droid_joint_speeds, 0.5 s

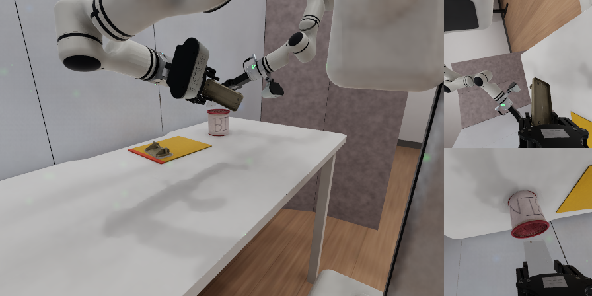R joints 64 83 -8 90 -13 -64 -210, 521 -194 173, 89 6 -45, 0 99 13, 54. L joints -29 -94 94 40 60 92 34, 332 109 219, 7 -96 -27, 21 28 -94, 47. Camera -87 619 287, 57 -76 -32, -80 -60 0

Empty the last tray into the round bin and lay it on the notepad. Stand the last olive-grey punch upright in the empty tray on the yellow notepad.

[0.02, -0.08, 0.02, 0.15, 0.01, -0.06, -0.01, 0.79, 0.00, 0.00, 0.00, 0.00, 0.00, 0.00, 0.00, 0.94]
